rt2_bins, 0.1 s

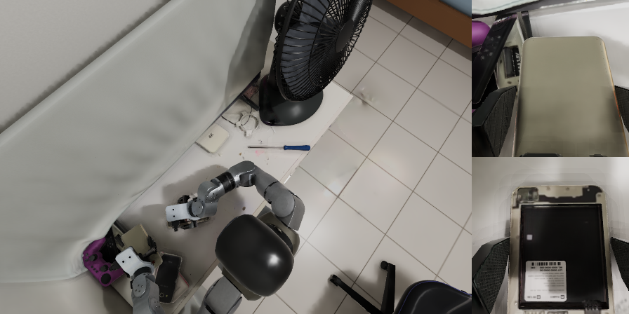R 262 89 19, 41 47 -78, 78 -62 3, 78. L 289 242 71, 75 -19 -63, -24 -97 1, 77. Camera 86 -10 884, 18 -21 -96, -76 -65 0

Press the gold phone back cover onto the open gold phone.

0 134 131 128 130 128 115 56 128 129 128 128 128 130 48
